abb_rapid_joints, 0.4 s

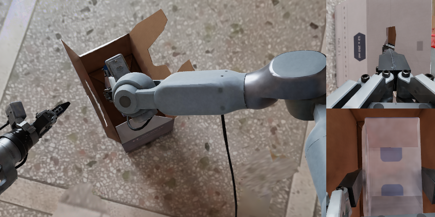R joints -7 76 -67 73 114 -18 54, 513 33 126, 37 7 -92, 17 -99 0, 66. L joints 51 -24 16 -98 -119 23 2, 462 174 272, 49 -68 -55, 10 -59 81, 0. Camera 131 32 1329, 23 -7 -97, -30 -95 0
T_ROB_R: MoveAbsJ [-7.1,76.3,-67.1,73.0,113.8,-17.6,54.2], vmax, fine, tool0;
T_ROB_R: g_MoveTo 65.6;
T_ROB_L: MoveAbsJ [50.7,-24.3,15.7,-97.6,-119.4,22.7,2.4], vmax, fine, tool0;
T_ROB_L: g_MoveTo 0.0;

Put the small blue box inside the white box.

T_ROB_R: MoveAbsJ [-7.4,76.4,-67.2,72.7,113.9,-17.6,54.2], vmax, fine, tool0;
T_ROB_R: g_MoveTo 79.7;
